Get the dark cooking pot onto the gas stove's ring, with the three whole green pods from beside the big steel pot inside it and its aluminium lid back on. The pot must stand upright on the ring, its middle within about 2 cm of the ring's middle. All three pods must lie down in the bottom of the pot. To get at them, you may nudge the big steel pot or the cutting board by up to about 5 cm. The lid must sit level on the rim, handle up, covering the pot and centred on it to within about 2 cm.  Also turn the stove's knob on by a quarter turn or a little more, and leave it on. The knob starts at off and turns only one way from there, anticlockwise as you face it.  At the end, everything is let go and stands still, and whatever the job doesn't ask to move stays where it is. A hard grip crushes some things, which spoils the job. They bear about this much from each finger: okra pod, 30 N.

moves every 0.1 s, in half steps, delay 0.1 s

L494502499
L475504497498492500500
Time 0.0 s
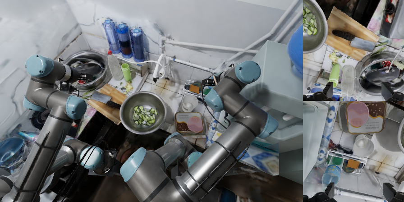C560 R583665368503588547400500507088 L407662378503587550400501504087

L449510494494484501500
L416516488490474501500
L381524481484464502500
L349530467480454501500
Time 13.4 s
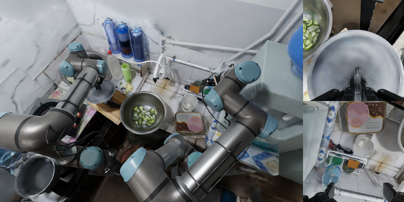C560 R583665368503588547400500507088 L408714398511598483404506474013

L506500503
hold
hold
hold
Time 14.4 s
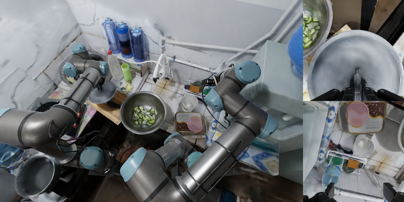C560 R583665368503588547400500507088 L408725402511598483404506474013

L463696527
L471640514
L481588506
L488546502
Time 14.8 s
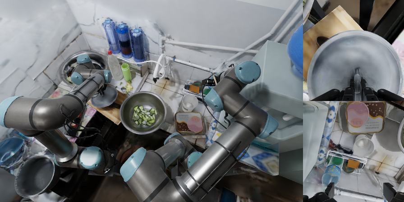C560 R583665368503588547400500507088 L404746405511598483404506474013

L492524499
L496512499
L496506499
hold
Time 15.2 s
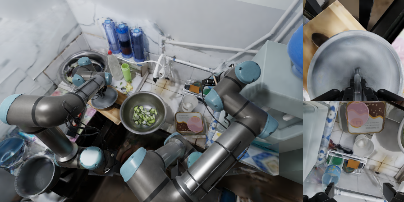C560 R583665368503588547400500507088 L403749405511598483404506474013

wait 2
L500504500
L502510500
L502516500
L502520500
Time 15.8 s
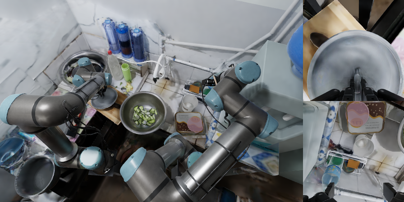C560 R583665368503588547400500507088 L403750405511598483404506474013

L502516500500500500537
L502512500500500500537
L502506500500500500537
L502502502500500500537
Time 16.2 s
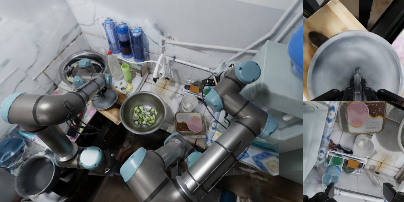C560 R583665368503588547400500507088 L403752405511598483404506474018

L502500502500500500531
L502500502500500500517
hold
hold
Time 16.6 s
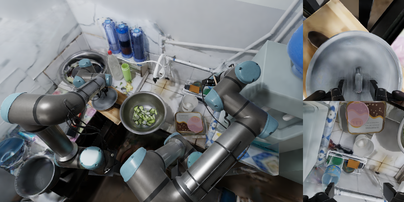C560 R583665368503588547400500507088 L403752405511598483404506474050

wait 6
L498450498
L498402498
L498354498
L500318500
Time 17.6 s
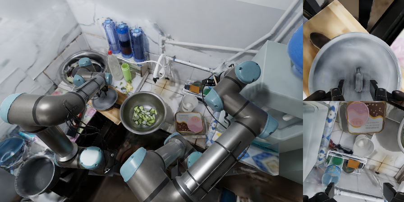C560 R583665368503588547400500507088 L403746405511598482404506474050

L500352500
L500344498
L500336498
L500368498
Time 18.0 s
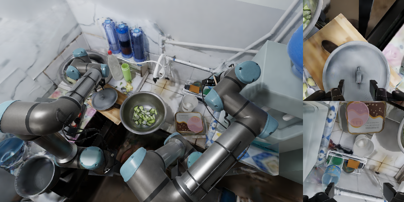C560 R583665368503588547400500507088 L403727405511598482404506474050

L500404498
L500440498
L498468498
L498482498
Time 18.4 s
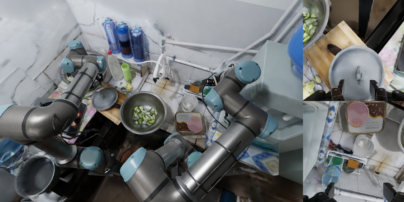C560 R583665368503588547400500507088 L403717405511598482404506474050

L498488498
L500492498
L500494498
L500498500
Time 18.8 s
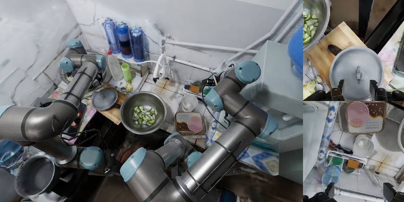C560 R583665368503588547400500507088 L403715405511598483404506474050

hold
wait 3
L487504494500498500500
L451506476500490502500
L396510445503478506500
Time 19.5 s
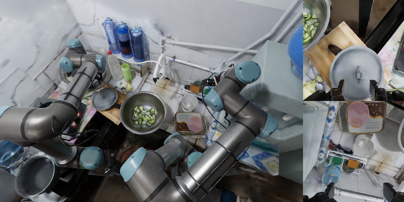C560 R583665368503588547400500507088 L402715405511598483404506473050

L335514404503466510500
L280520354506452513500
L317516372503458512500
L295522330504450514500
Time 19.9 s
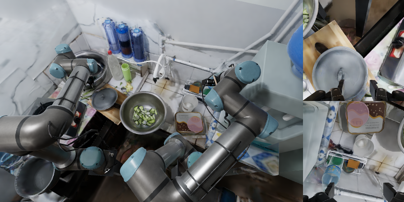C560 R583665368503588547400500507088 L382717393509599486409503459050

L283530283502440516500
L328526316502450514500
L321534267502442516500
L375526322502456512500
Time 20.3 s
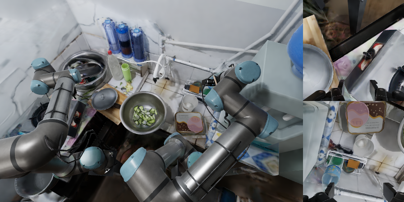C560 R583665368503588547400500507088 L358720371506599489420499440050

L370536272500446514500
L409528324500460512500
L407538272498448514500
L418548232496440517500
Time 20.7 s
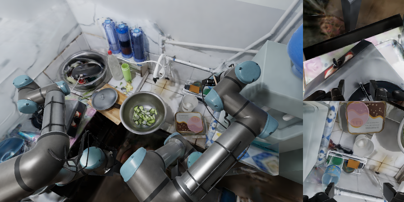C560 R583665368503588547400500507088 L344723347503599490433495426050

L440540278498450512500
L457546253496446515500
L477550255496446515500
L494552257494446515500
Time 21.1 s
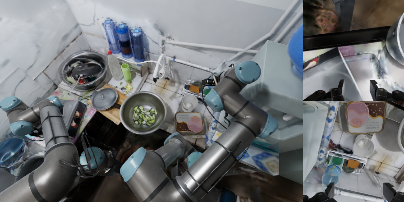C560 R583665368503588547400500507088 L336729317499599489452490413050

L507548281494450513500
L513538331495460509500
L514526387497474506500
L510516434498484502500
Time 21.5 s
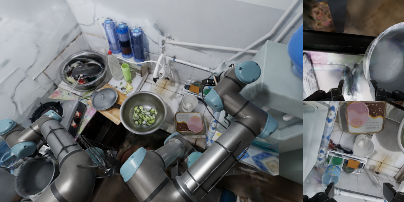C560 R583665368503588547400500507088 L337734293496599487471486405050

L506508465498492502500
L504504483
L503502492
L501502496
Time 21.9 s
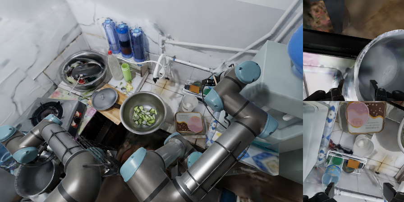C560 R583665368503588547400500507088 L337735289496599486474486405050

hold
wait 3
L500512500
L500524500
L502534498
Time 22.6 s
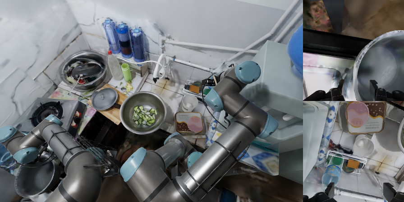C560 R583665368503588547400500507088 L337736288496599486474485404050

L501540496
L503546496
L503548496
L503550496
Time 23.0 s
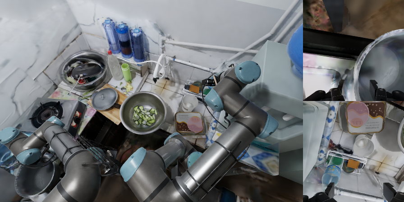C560 R583665368503588547400500507088 L338740288495599486474486404050

L503550496
L501538496500500498460
L501528496500500498460
L502516498500500498460
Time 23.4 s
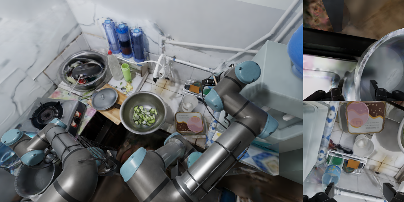C560 R583665368503588547400500507088 L338745287495599486474486404050

L502510498
L502506500500500498460
L500504500500500498473
L500504500500500498487
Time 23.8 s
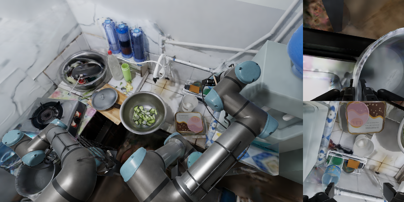C560 R583665368503588547400500507088 L338746287496599486474486404010

L500502500500500498490
L500502500500500500492
L502502500500500500492
L502502500500500500492
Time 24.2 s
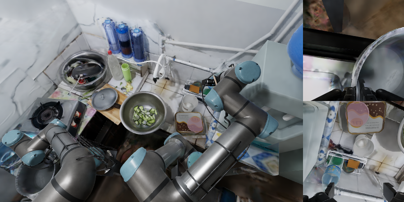C560 R583665368503588547400500507088 L338746287496599487474486404008

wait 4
L502452500
L502402500
L502354500
L498318500
L500352500
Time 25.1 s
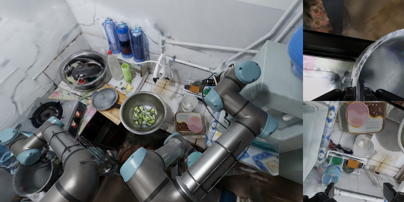C560 R583665368503588547400500507088 L338735287497599486474486404008

L500344500
L502338498
L500320500
L502354500
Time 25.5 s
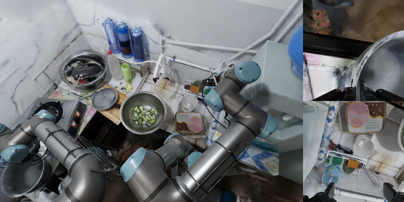C560 R583665368503588547400500507088 L338717287497599486474486404008

L502346498
L502388498
L502420498
L502450498
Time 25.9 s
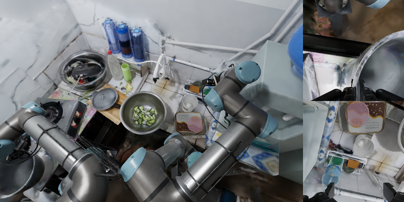C560 R583665368503588547400500507088 L338701287497599486474486404008

L502472498
L502484498
L500496500
hold
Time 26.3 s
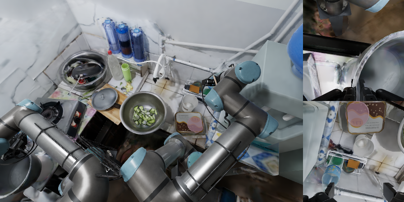C560 R583665368503588547400500507088 L338697287497599486474486404008

L500508500
L500508500
L500508500
L500506502
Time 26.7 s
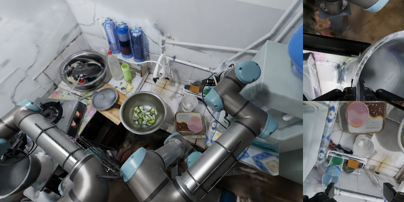C560 R583665368503588547400500507088 L338697287496599486474486404008

L500504502
hold
hold
hold
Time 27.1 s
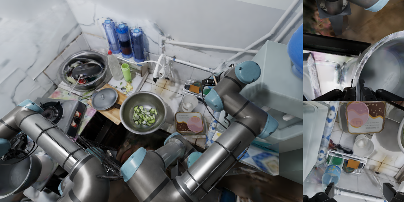C560 R583665368503588547400500507088 L338698287496599486474486404008

hold
L488500520498506500492
L461502575498516500492
L427508658498532500492
L402522758498548502492
L418520730498542500492
L427538798498552502492
